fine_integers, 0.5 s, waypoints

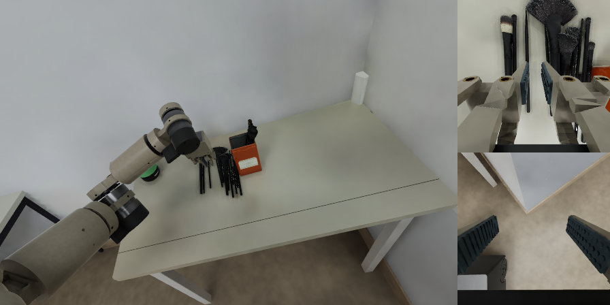R 450 -433 -203, 41 -2 -91, -1 -100 2, 76. L 645 474 54, 24 18 -95, 59 -81 0, 15. Base. Head 32 50. Camera 297 22 624, 51 49 -70, 48 -84 -25
44951,-43313,-20257,30487,-36,6523,7560,64472,47417,5367,-28679,-9297,-4435,1510,0,0,0,5592,8701

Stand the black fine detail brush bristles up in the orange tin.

44913,-43344,-20252,30483,-41,6520,7560,68470,51732,3167,-29147,-9720,-2549,1491,3,3,-2,5541,8711
